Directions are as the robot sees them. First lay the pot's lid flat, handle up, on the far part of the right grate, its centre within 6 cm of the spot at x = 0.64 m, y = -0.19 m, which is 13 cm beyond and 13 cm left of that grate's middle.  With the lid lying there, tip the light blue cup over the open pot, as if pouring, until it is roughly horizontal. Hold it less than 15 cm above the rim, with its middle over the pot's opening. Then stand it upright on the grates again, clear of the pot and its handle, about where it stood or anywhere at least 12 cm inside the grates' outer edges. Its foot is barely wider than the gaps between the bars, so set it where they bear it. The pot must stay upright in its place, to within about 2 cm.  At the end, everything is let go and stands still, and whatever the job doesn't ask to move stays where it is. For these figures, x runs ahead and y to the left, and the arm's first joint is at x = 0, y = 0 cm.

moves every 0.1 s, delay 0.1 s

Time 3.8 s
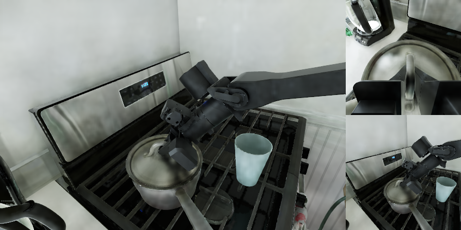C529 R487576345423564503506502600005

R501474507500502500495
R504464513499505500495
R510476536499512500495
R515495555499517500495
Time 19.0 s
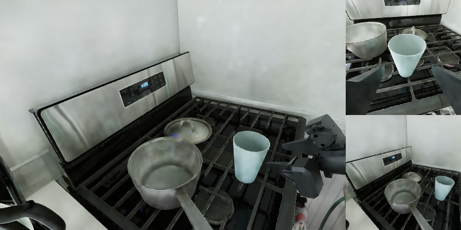C529 R556579339439546565573501568085

hold
hold
hold
hold
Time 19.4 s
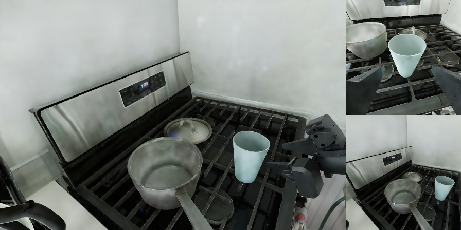C529 R556579339439546565573501568085

done
